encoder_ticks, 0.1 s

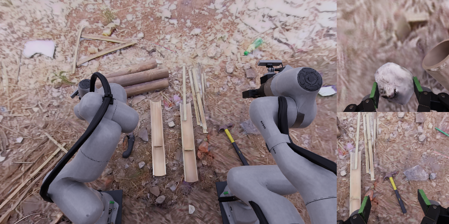R joints -3 -64 -7 -160 -4 125 -5, 346 -406 462, 48 -2 -88, 0 -100 2, 88. L joints -43 55 47 -115 -57 154 -18, 602 469 39, 14 23 -96, 86 -50 0, 64. Camera -157 2 1194, 52 -3 -85, -7 -100 -1
2014,1321,1965,226,2000,3474,1987,88,1564,2670,2584,734,1401,3800,1845,64

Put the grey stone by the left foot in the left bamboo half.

2014,1321,1965,226,2000,3474,1987,88,1507,2610,2622,685,1442,3796,1853,24
